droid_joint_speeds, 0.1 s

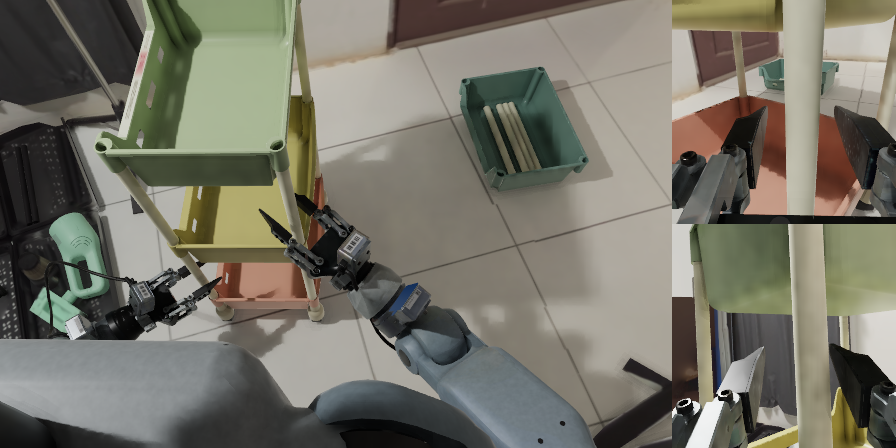R joints -82 34 2 111 43 46 -21, 354 -89 496, 57 75 35, 80 -61 1, 44. L joints 80 -53 -2 -84 -25 -37 28, 355 70 242, 61 -79 -2, -80 -61 -1, 44. Camera -3 -205 1116, 46 4 -89, 2 -100 -4

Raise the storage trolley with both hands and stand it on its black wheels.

[0.00, -0.01, 0.01, 0.00, 0.04, -0.01, -0.02, 0.55, 0.00, 0.01, 0.00, -0.01, 0.00, 0.03, 0.01, 0.54]
